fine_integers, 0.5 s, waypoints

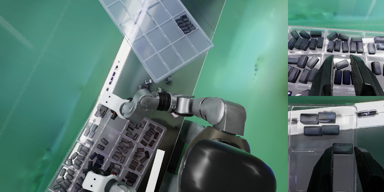R 326 -90 43, 55 -6 -84, -10 -100 0, 25. L 314 147 94, 84 -5 -54, -5 -100 1, 20. Camera 169 2 881, 8 -20 -98, -93 -36 0
32616,-9032,4335,29766,-1408,8886,2549,31404,14667,9421,27294,-649,14829,1960

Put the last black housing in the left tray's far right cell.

32974,-7969,4947,29859,-971,9191,1368,31407,14658,9434,27314,-636,14811,1850
